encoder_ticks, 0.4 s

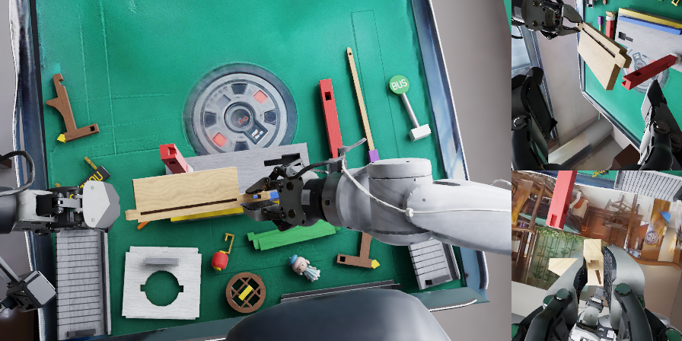R joints -25 -41 26 -129 151 16 -52, 323 25 296, 20 74 -64, -97 4 -25, 14. L joints 146 5 -162 -109 121 -21 79, 313 229 408, -9 -78 -62, -6 62 -78, 83. Camera 216 33 1147, 17 -2 -98, -13 -99 0
1769,1586,2342,579,3772,2230,1454,14,3707,2102,205,812,3420,1811,2945,83

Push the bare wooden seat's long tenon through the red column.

1818,1431,2309,647,3789,2171,1348,0,3556,2282,294,799,3515,1958,2958,82
